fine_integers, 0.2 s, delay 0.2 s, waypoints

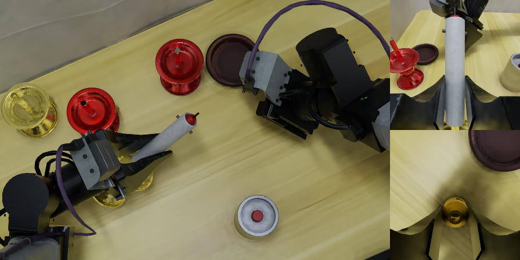R 303 -201 24, 42 44 -79, 75 -66 3, 35. L 301 2 122, 9 -99 5, -100 -9 2, 24. Camera 117 23 958, 22 -9 -97, -38 -92 0
30287,-20097,2422,-25228,-11505,-8734,3483,30052,231,12234,12418,-11181,12846,2381

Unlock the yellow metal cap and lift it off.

29867,-19778,2256,-25080,-11433,-8558,2442,30052,231,12231,12383,-11166,12837,1338
